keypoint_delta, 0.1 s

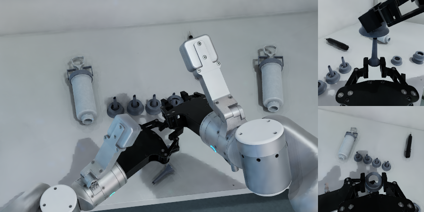R 31 616 463, -39 53 75, 89 0 46, 31. L 25 699 463, 73 3 68, 68 0 -73, 20. Camera 802, 0 81 59, 100 0 0

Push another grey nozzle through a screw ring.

R501512501512500506492499495 L500488500486500515514501485
